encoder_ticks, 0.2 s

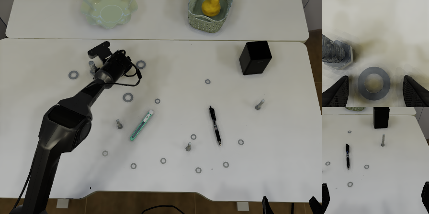R joints 3 -1 -27 -2 64 -1, 103 -306 248, 87 5 -50, 6 -100 1, 100. L joints -21 146 -119 33 56 -78, 546 208 15, 36 33 -87, 66 -75 -1, 57. Camera 21 -19 942, 39 3 -92, 7 -100 0
2084,2040,1741,2030,2773,2039,100,1810,3715,693,2419,2690,1163,57

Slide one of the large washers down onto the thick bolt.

2084,2040,1741,2030,2773,2039,100,1812,3718,694,2417,2688,1164,56
